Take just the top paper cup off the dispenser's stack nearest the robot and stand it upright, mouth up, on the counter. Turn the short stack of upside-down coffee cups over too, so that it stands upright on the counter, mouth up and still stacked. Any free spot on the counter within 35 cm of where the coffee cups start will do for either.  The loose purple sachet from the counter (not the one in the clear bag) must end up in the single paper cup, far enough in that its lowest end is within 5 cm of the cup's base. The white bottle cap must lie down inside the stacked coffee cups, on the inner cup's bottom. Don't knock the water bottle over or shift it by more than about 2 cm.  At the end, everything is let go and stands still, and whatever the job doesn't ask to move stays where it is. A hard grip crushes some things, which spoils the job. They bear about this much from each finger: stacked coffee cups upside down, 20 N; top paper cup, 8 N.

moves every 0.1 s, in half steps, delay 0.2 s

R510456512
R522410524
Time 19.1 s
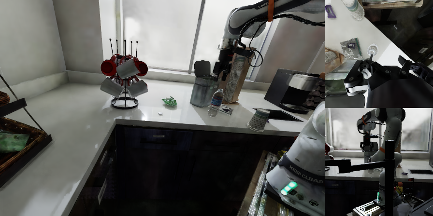C525 R587541436501600493422497438089e647455338

R540376546502494498500
R559360564505488497500
R578370584507478493481
R588386596510472490481
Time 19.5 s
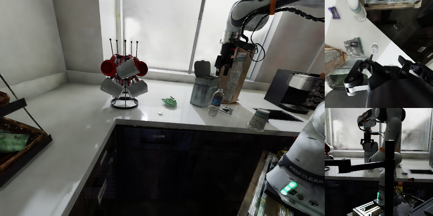C525 R590528440500600495423497436089e647455338

R592402606511466486483
R593412613511464484494
R593416615513462484500
R594418617513460482500
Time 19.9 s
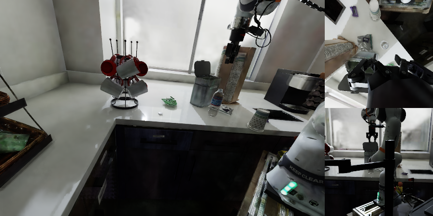C525 R601514452503600502431503428069e647455340

R595416615513460482500
R595414615513460482500
R595412615511462484500
R595410615513462484500
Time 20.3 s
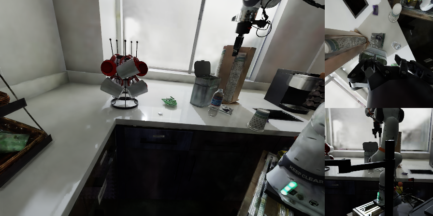C525 R614502468508599512446514417069e644456347

R596412617513462482500
R592412617513460482500
R588412618513460484500
R585412621513460486500
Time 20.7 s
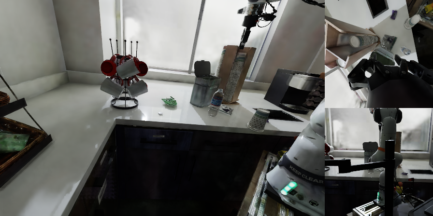C525 R629490483511597521464524410069e641457355

R558438592510472492500
R532462561505482493500
R506482532501490496500
R495490515498494498500
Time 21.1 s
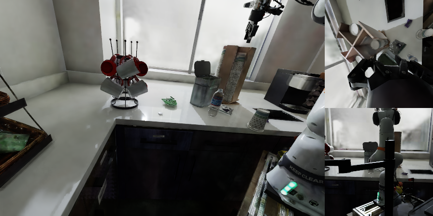C525 R642479498513594531481533407069e638460365

R495490507
R499492504
R501494504
R503498505
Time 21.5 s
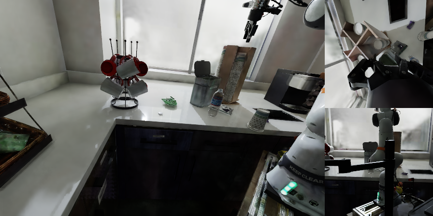C525 R641478499514594531484533407069e637462369

R504500503
hold
hold
hold
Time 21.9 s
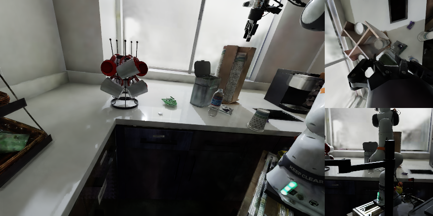C525 R641477500513594530484532407069e637462370

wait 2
R512522514496498501500
R525544529491498502500
R526546533491498502500
R534556545490498500500
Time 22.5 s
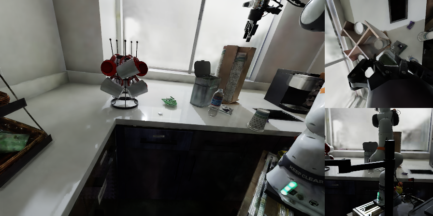C525 R642479501512595529485531406069e637464372

R536560549488498500500
R527546542490498500500
R529550544490498498500
R528554546490498498500
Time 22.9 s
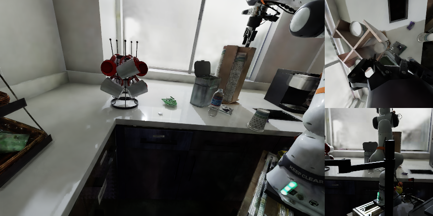C525 R647488506510597523485524404069e637468379

R522562545494500499500
R517564540
R509548530
R504536523
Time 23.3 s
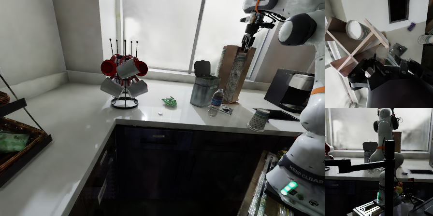C525 R651497511510598519485520403069e637472386

R501530516
R502524511
R501520506
R497514504
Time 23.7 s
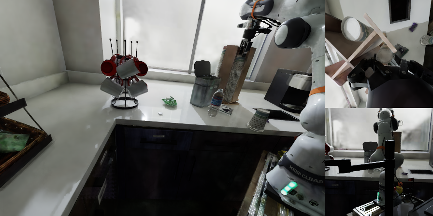C525 R652503514511598517485519403069e637474389

R496506501
R496502499504498501491
R494500499504498501491
R494502499504498501492
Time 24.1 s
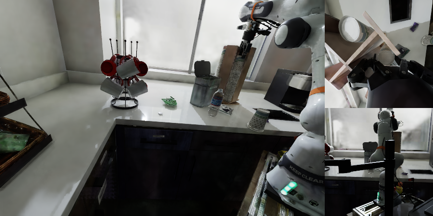C525 R652505515511598518485519403068e637474389

R495502495
R497502493
R499502494
R501502494
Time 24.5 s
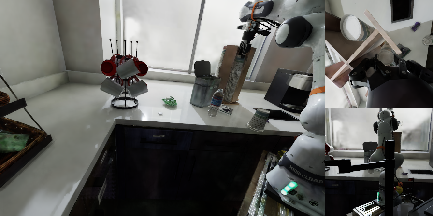C525 R652505516510598519486521403060e637473388

hold
hold
hold
R504508503
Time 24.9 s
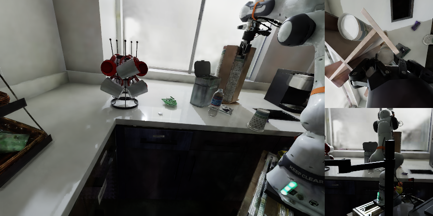C525 R651505514509598519486521403060e637472386

R503514505
R503520505
R504518503
R504520501
